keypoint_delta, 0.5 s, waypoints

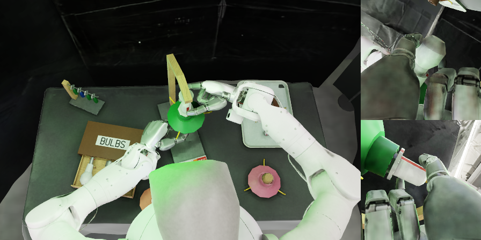R 23 843 412, -84 31 -45, 40 -20 -89, 46, tips -53 -67 200, -49 -123 200, -26 -78 97, -6 -80 91, 13 -86 81. L 17 1021 413, 85 43 32, -21 -28 94, 44, tips -49 71 197, -49 127 198, -25 79 97, -4 81 92, 15 86 82. Camera 1169, 0 92 40, 100 0 0

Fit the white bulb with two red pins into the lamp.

R500500500498501504502499496t500499500i500500500m500500500l500500500 L500493500504505485497496515t500499500m500500500l500500500
